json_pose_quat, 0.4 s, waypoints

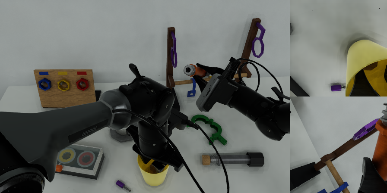R 500 -96 166, 82 57 -3, 37 -49 79, 22. L 298 29 62, 0 0 -100, -67 -74 0, 33. Camera 10 33 579, 70 2 -71, -1 -100 -4
{"right": {"position": [0.500, -0.096, 0.166], "rotation": [0.105, 0.518, 0.494, 0.690], "gripper": 0.022}, "left": {"position": [0.298, 0.029, 0.062], "rotation": [0.002, 0.932, -0.362, 0.001], "gripper": 0.033}}

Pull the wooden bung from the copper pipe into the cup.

{"right": {"rotation": [0.106, 0.519, 0.495, 0.689], "gripper": 0.000}, "left": {"position": [0.297, 0.031, 0.087], "rotation": [0.013, 0.931, -0.363, 0.032], "gripper": 0.028}}
